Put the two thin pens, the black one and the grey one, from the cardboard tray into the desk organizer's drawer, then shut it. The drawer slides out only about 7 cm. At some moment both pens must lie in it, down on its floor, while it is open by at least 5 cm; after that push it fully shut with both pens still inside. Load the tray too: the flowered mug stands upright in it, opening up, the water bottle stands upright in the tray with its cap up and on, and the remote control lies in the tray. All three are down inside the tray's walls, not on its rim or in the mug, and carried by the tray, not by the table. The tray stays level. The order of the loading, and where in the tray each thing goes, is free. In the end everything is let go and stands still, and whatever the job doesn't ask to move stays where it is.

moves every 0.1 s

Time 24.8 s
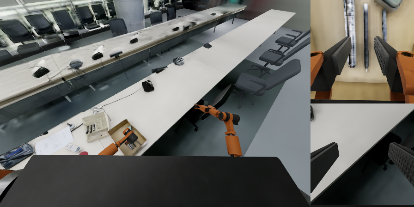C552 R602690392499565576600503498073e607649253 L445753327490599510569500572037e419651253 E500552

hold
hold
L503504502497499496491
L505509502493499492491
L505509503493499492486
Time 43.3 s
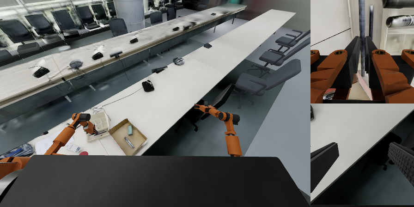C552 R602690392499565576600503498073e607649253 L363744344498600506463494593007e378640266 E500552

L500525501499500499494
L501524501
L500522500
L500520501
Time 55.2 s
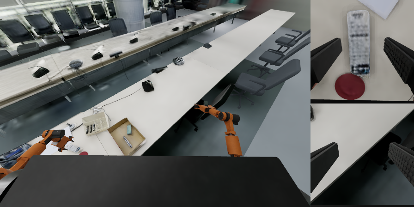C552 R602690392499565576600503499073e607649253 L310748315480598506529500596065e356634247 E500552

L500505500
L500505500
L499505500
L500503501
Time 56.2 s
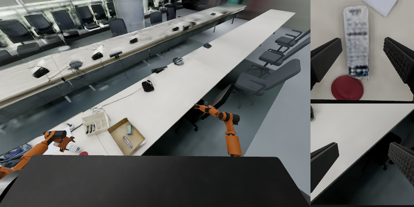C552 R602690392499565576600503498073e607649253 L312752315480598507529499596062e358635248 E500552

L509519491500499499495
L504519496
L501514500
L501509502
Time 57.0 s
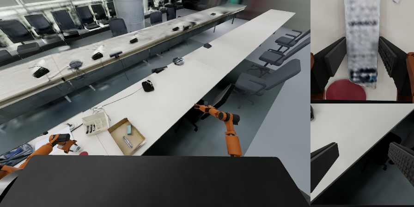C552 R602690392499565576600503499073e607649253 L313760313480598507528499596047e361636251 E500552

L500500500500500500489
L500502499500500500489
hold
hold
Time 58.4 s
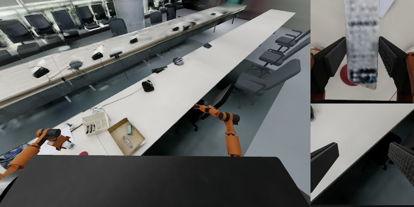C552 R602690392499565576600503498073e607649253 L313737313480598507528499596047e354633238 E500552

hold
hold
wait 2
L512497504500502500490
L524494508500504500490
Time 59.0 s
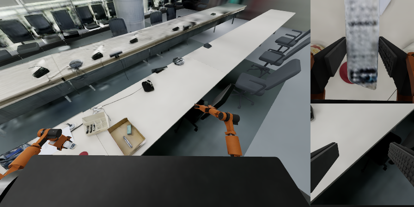C552 R602690392499565576600503498073e607649253 L317736314480598507530499595047e355634237 E500552

L529494508500505500490
L530494509500506500490
L531494509500506500490
L531493509500505500490
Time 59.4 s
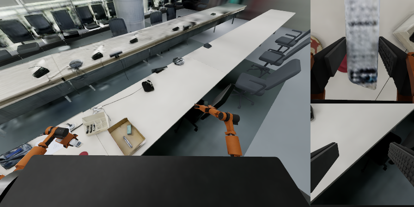C552 R602690392499565576600503498073e607649253 L330733318481598509538499593047e358636237 E500552

L530493509500505500490
L530493509500505500490
L530494509500505500490
L530495510500506500490
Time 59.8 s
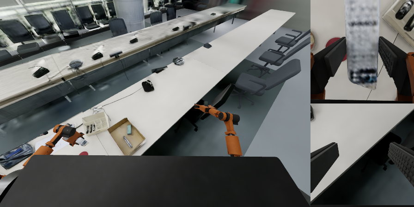C552 R602690392499565576600503498073e607649253 L343731321481598510545500589047e362639237 E500552

L531496510500506500490
L531496510500505500490e515508504
L530496510500505500490e516508505
L530497510501505500490
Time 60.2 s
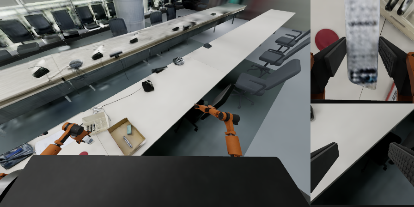C552 R602690392499565576600503498073e607649253 L356730325482598511552499586047e367642240 E500552

L530498510501505500490
L531499510500506500490
L531500510500506500490
L531501510500505500490
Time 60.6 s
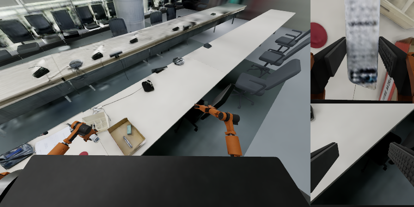C552 R602690392499565576600503498073e607649253 L369730330483598513559499581047e372644243 E500552

L531502510500505500490
L530502510500505500490
L531503510500506500490
L531504510500506500490
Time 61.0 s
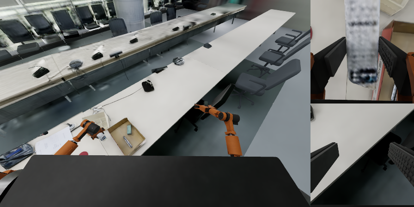C552 R602690392499565576600503498073e607649253 L382731334484598515565499576047e378646247 E500552

L531505510500505499490
L531505510500505499490
L530505510500505500490e520505509
L531505510500506500490e522505509
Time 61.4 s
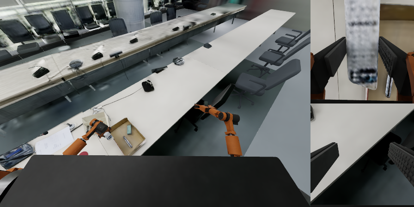C552 R602690392499565576600503498073e607649253 L395733337486598515571499571047e385648251 E500552

L518502506500503500490
L515502505500502500490
L519503506500503500490
L519503506501503500490
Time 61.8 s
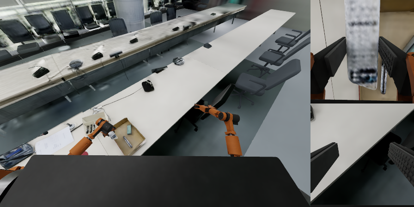C552 R602690392499565576600503498073e607649253 L403734340486598516574499567047e390648254 E500552

L510502504
L509502503500502500490
L510501503
L509501503500502500490
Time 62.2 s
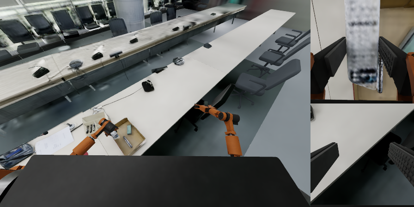C552 R602690392499565576600503498073e607649253 L407735341487598516575499566047e392649255 E500552

L507501503
L506501502
L505501502
L505500502500501500490
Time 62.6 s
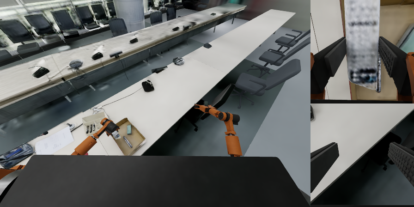C552 R602690392499565576600503498073e607649253 L409736342487598516576499565047e394649256 E500552

L505500502
L505501502500501500490
L503500501
hold
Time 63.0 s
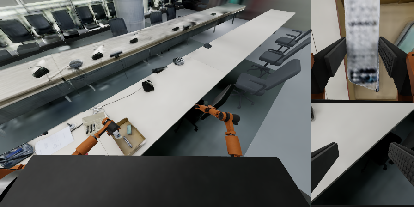C552 R602690392499565576600503498073e607649253 L411736342487598517577499564047e395649257 E500552

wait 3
L500509501
L500517502
L500522501
L500524500
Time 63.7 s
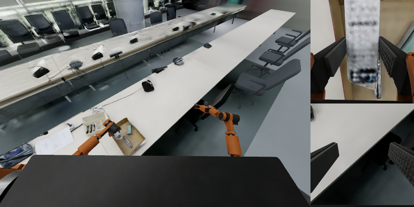C552 R602690392499565576600503498073e607649253 L411744343487598517577499564047e396649258 E500552

L501526500
L500527500
L500523500
L501520501
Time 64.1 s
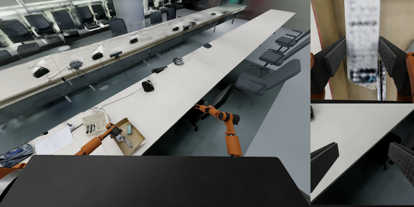C552 R602690392499565576600503499073e607649253 L411755343487598517577500563047e398648260 E500552

L501514501
L500508501
L500507500
L500507500
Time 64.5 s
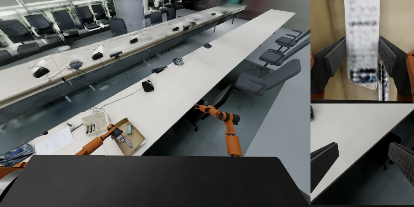C552 R602690392499565576600503499073e607649253 L411759343487598517577499563047e399648261 E500552

L500504500500500500514
L500500501500500500508
L500499500500500500505
hold
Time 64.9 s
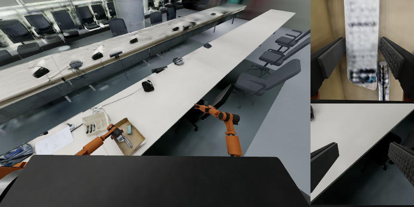C552 R602690392499565576600503499073e607649253 L411759343487598517577499563054e399648261 E500552

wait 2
L500487500
L500473500
L500465499
L500461499
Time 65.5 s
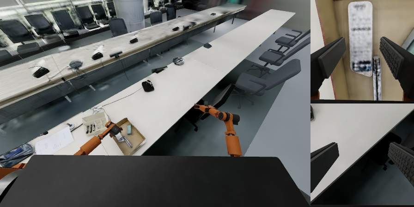C552 R602690392499565576600503498073e607649253 L411747344487598517577499564054e397649259 E500552

L500459499
L500458499e500501493
L499476499e503501496
L501494500
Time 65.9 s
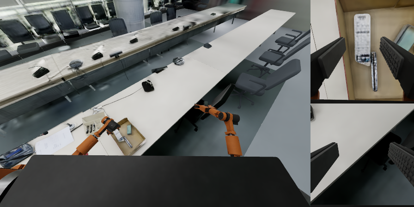C552 R602690392499565576600503498073e607649253 L411734344487598518577499564054e396649257 E500552

hold
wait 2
L489500491
L478499483499499500500
L474499479499498501500
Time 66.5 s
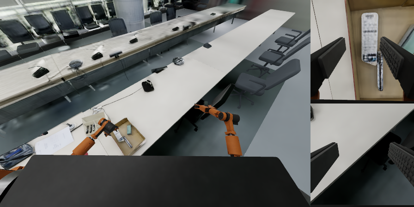C552 R602690392499565576600503498073e607649253 L405734340487598517577499564054e392649253 E500552

L474499480
L473499479499498501500
L473499479
L473499479499498501500
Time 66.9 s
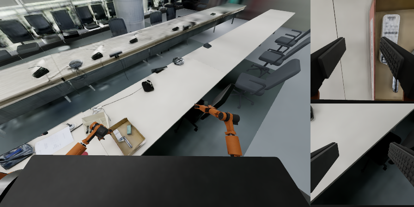C552 R602690392499565576600503498073e607649253 L394733331485598515575501566054e385649244 E500552

L472499478
L473499479499498501495
L473499479499498501494
L474499479499498500495
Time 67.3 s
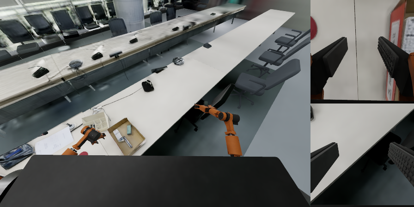C552 R602690392499565576600503498073e607649253 L382733322484598513573503569048e379647236 E500552

L473499478
L473499479499498501500e491495479
L473499479e493496480
L473499480499498501500
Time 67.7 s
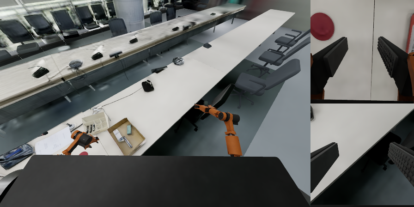C552 R602690392499565576600503498073e607649253 L371732313482598512571504570048e374645228 E500552

L472499478
L474498479499498501500
L474499479
L474499480500498501500
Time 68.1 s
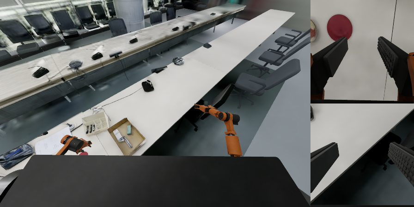C552 R602690392499565576600503498073e607649253 L359732304481598510569506572048e368641220 E500552

L474499479
L473498479499498500495
L473498478498498500495
L473498479499498501500
